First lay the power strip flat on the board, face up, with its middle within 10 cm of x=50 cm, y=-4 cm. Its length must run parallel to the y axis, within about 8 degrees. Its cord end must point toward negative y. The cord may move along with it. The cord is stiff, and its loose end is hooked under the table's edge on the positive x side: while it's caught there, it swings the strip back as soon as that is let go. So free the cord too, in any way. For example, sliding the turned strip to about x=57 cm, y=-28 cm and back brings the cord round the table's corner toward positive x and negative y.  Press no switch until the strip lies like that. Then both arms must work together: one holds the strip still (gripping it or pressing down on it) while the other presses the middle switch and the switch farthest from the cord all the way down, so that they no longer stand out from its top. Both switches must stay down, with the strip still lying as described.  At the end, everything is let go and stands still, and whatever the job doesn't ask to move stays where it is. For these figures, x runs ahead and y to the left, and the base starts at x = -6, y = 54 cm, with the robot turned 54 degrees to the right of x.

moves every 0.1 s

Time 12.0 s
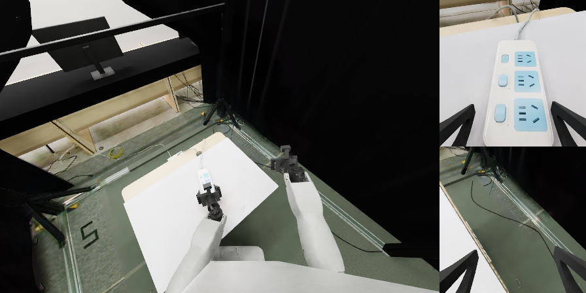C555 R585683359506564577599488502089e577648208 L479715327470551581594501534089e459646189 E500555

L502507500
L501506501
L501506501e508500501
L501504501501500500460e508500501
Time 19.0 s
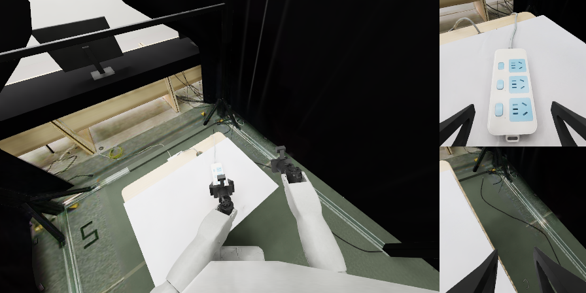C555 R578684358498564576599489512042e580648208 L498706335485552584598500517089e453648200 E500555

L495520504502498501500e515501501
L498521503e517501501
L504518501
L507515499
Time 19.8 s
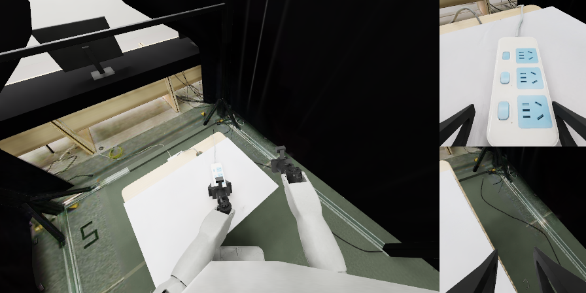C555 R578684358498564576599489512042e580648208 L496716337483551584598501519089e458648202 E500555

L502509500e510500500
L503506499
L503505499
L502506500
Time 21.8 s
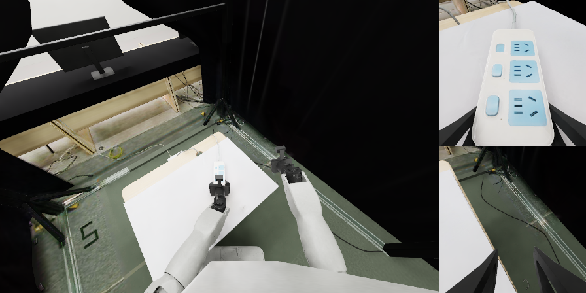C555 R578684358498564576599489512042e580648208 L497717341501553585600499499071e451648205 E500555

R497500499500499500487 L493492530502519501490
R493501499500497500487 L495493532502519500490
R488502499499495501477 L494494535502519500490
R486502499499493501485 L494494537502519501490
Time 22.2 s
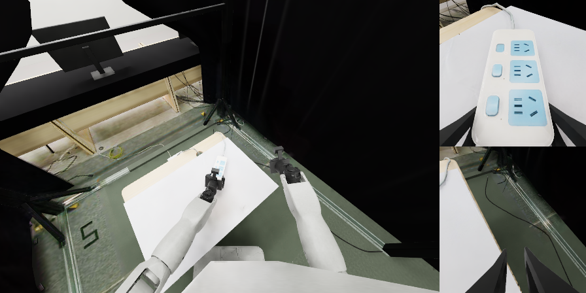C555 R574685358493565576598491517016e581648208 L494717351524553582596500473071e439646216 E500555

R478503498499489500480 L497493537502518500490
R470504497499486500490 L497492537502517500490
R475503498499488500500 L498492528502512500490
R477502499499489500500 L498493527502512500490
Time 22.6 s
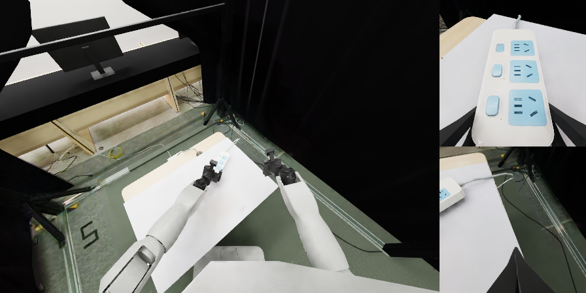C555 R562687356479567572594493534000e586647209 L494716362540552575588500453071e433643230 E500555

R472502499499487501500 L500494527501515499490
R477502500500489500500 L500496523501513500490
R475502500500488500500 L496492527502511500490
R470503499499486500500 L498493526502514500490
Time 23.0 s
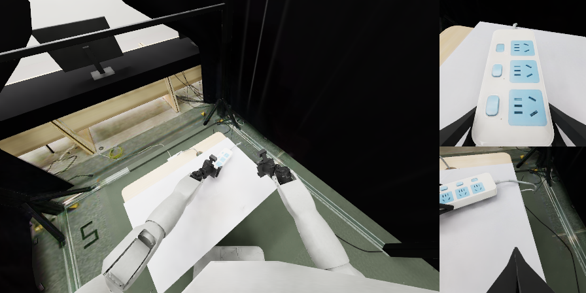C555 R550688354466567566587496550000e591646212 L495717369554552566578499437071e432640242 E500555

R477502500499488500500 L499494522502512500490
R477501501500488500500 L497491523502512500490
R472503500499486501500 L498493521501514499490
R478503501499489500500 L499493519501512499490
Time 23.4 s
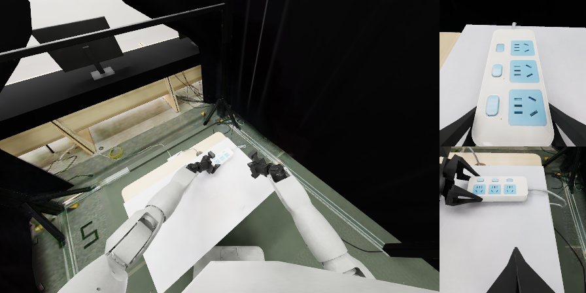C555 R538690353453568556576498565000e594645218 L492718375565553555564500424071e433636253 E500555

R476501502500489500500 L501491516502506499490
R470503499500486500500 L505492511502503499490
R476502501500488500500 L505495506
R476501502499489501500 L500497499
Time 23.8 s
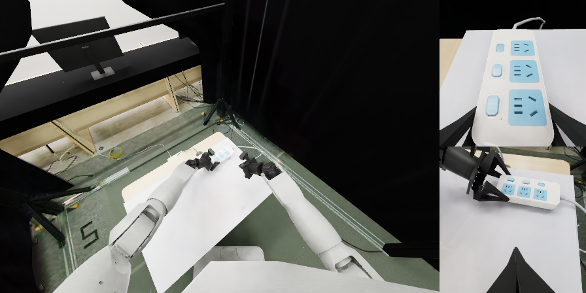C555 R526691351443568546564500577000e595644225 L493717378567552552561500421071e434634257 E500555

R471502501499487501500 L497496493
R477502502500489500500 L496495493
R474500502500488500500 L489496484
R470502500499486501500 L480496477
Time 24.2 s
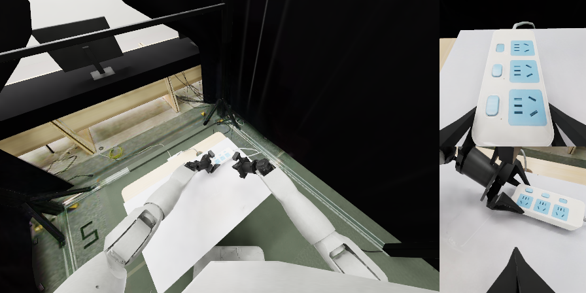C555 R515693350435568534549503587000e595643232 L493715373569551552560500420071e430635253 E500555

R474502502500488501500 L481496478
R477499504500491501500 L479500475
R476501501500490501500 L479500471
R473502501500489501500 L479495470
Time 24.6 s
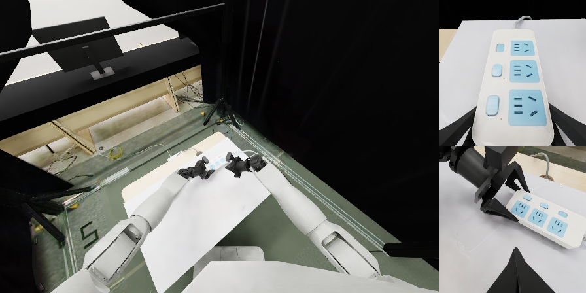C555 R506694349430567523535505594000e592641240 L485716362568551552560500420071e420636243 E500555

R479500501500492501500 L484497477
R480500502500492500500 L482499476
R477503500499490500500 L480498475
R473504502499489501500 L480497469
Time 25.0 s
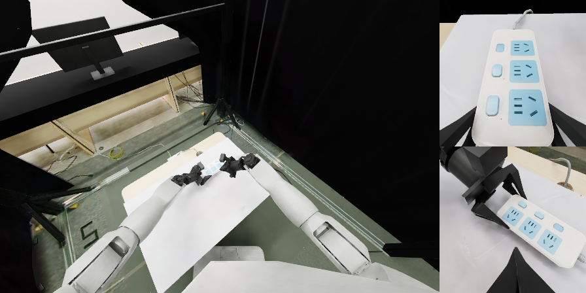C555 R497696348427567512522507597000e588640247 L478715352568551552560500420071e413635234 E500555

R478500503500493501500 L482499476
R476502503501493501500 L482500476
R473509500500491501500 L481501473
R477510500499492500500 L485497479
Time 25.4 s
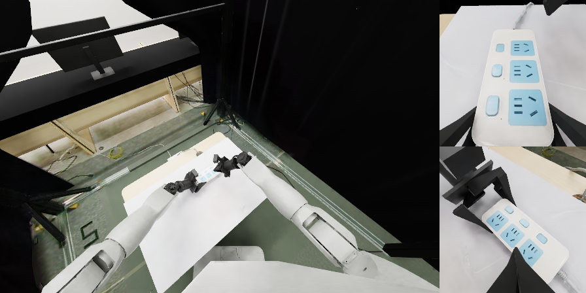C555 R489700347425566503511508599000e582638253 L471717342568552552560500420071e406632226 E500555

R474506502500494501500 L489501483
R475506503500494501500 L492501490
R477508503500494500500 L494499494
R486504502500496500500 L497497498
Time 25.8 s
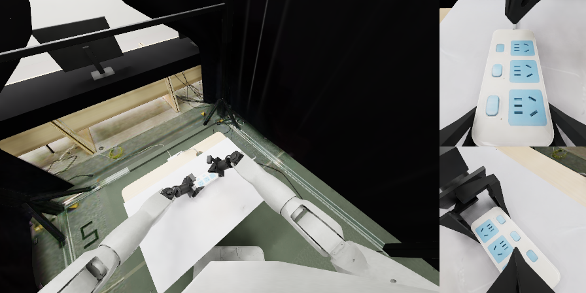C555 R480702348425566497503509600000e574637259 L468719337568552551560500420071e403632222 E500555

R489502502 L499498501
R490504500500498500500 L500498503
R490506501500497500500 L500499503
R491504501500497500500 L500499503
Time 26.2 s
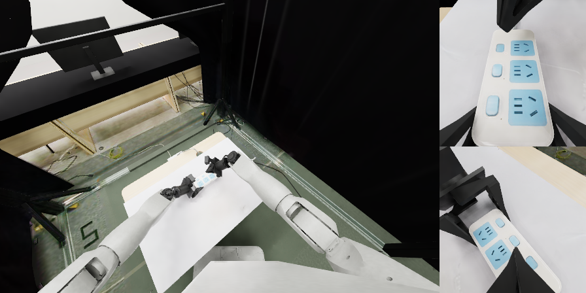C555 R477705348425566495501509600000e570636261 L467719337568552552560500420071e403631222 E500555

R489501501 L500499503
R493500501500498500500 L500499502
R493501501 L500500502
R494503501501498500500 L500502501
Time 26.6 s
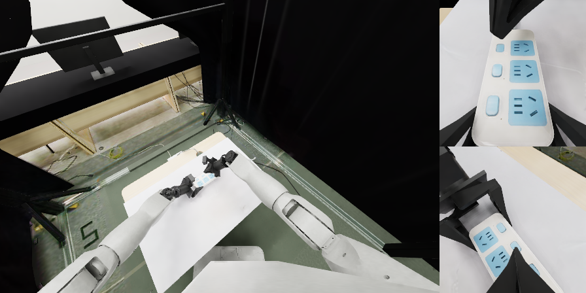C555 R474705348425565493498509600000e567635263 L467719337568551552560500420071e403632222 E500555

R493503501 L501503501
R494502500 L501502501
R497500501
R498499501
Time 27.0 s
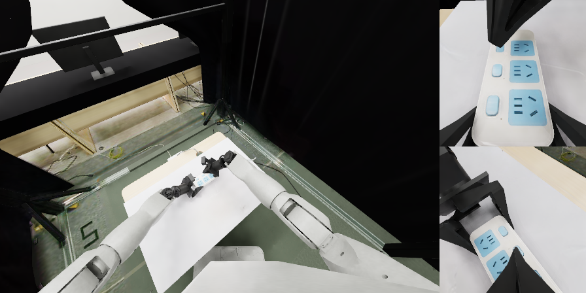C555 R473706348424565492497509600000e566634263 L467719338568551552560501420071e404632222 E500555

hold
hold
R499502502
R497505502
R495506501
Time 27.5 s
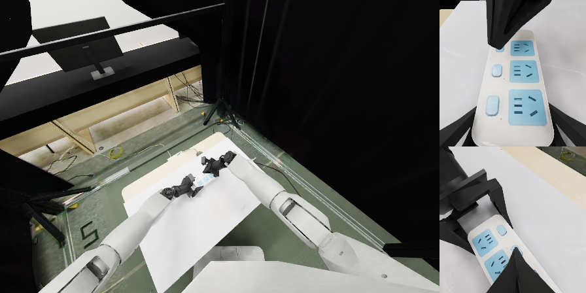C555 R473707348425565492497509600000e565634264 L467719338568551552561501420071e404632223 E500555

R493506500
R493505501
R494505502
R497506502
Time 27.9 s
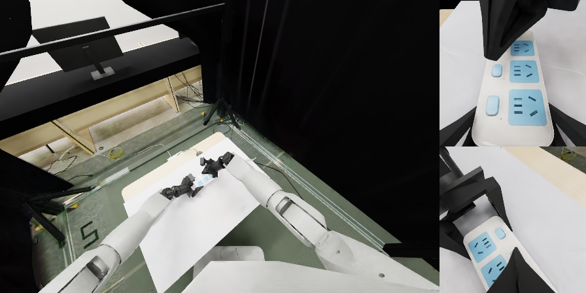C555 R471709348424565492497509600000e562633265 L467719338568551552561501420071e404632223 E500555

R498507501
R499506500
R499505500
R499505501
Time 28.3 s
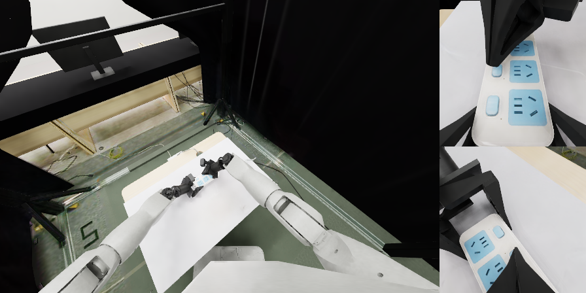C555 R471712348425565492497509600000e561633265 L467719338568551552561501420071e404632223 E500555

R499505501
R499505501
R498504500
R499505500
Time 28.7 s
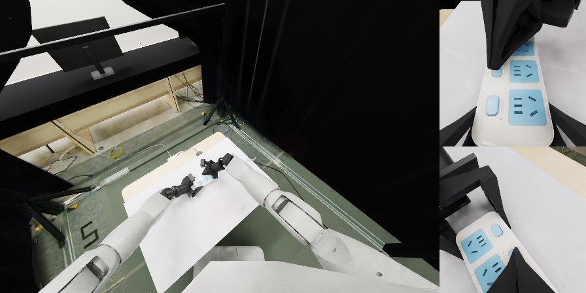C555 R471713348424565492497509600000e559632266 L467719338568551553561501421071e404632223 E500555

R499505499e500497505
R500506499e500497505
R500500500
R500500500
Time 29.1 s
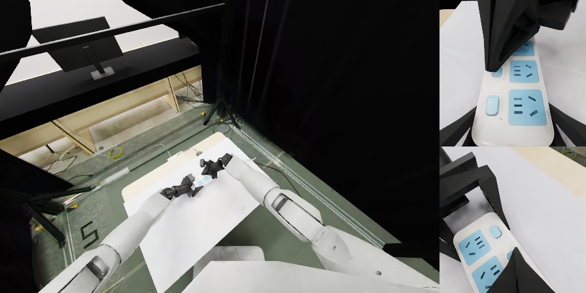C555 R470714349425565492496508600000e559631267 L467719338568550553561501421071e404632223 E500555

hold
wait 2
R500499499
R500496498
R499496499
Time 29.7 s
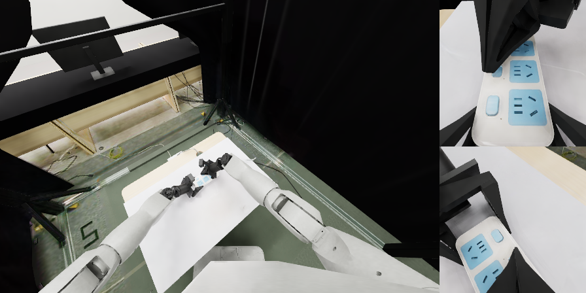C555 R469712348424565492496508600000e560632267 L467719338568550553561501421071e404632223 E500555

R500497498
R499496497
R500498497
R499499497
